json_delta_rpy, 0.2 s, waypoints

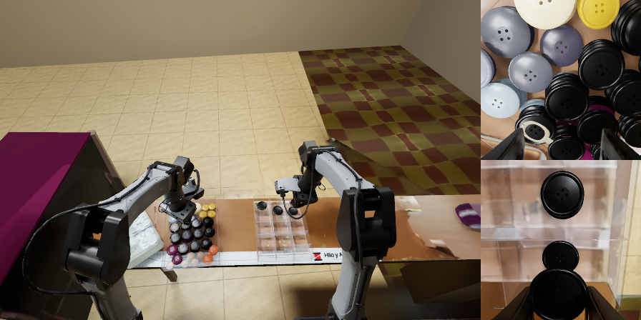R 382 -227 77, -3 14 -99, 100 0 -3, 35. L 326 178 75, -2 0 -100, -55 -84 1, 48. Camera -53 -2 815, 65 -3 -76, -3 -100 1

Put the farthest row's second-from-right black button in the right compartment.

{"right": {"position": {"x": -0.3, "y": -0.9, "z": -6.0}, "rotation": {"roll": 0.1, "pitch": -0.6, "yaw": 0.0}, "grip": 0.33}, "left": {"position": {"x": 0.0, "y": -0.1, "z": -0.2}}}
